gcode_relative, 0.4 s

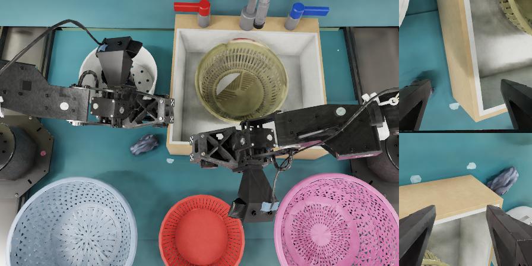R -28 -19 145, -1 47 -88, -2 88 47, 45. L 73 95 134, 28 -39 -88, -16 -92 36, 63. Camera -129 3 677, 28 0 -96, 0 -100 0

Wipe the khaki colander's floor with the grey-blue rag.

T1 G91 G1 X33.7 Y-47.4 Z3.8 A-0.2 B0.0 C-10.4 S45.9
T2 G91 G1 X-14.4 Y24.7 Z-13.3 A4.7 B-4.8 C-12.0 S64.2
